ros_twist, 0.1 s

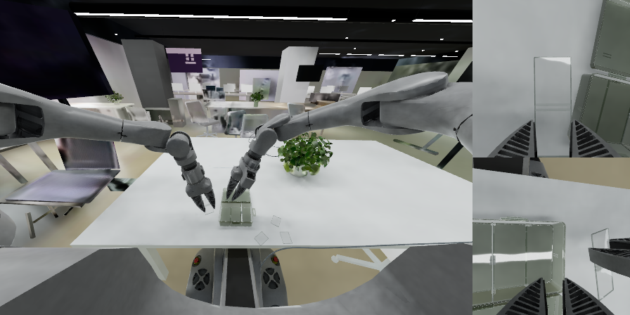R 214 34 121, -2 39 -92, 2 92 38, 19. L 182 137 87, 2 -20 -98, 22 -95 20, 37. Base. Camera -240 24 601, 87 -2 -50, -2 -100 2

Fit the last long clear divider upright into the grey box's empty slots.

right_twist: {linear: {x: -0.002, y: 0.089, z: 0.037}, angular: {x: 0.59, y: -0.03, z: -0.05}}
right_gripper: {position: 0.020}
left_twist: {linear: {x: 0.010, y: 0.008, z: 0.058}, angular: {x: -0.85, y: -0.24, z: -0.34}}
left_gripper: {position: 0.032}
cmd_vel: {linear: {x: 0.000, y: 0.000}, angular: {z: 0.00}}
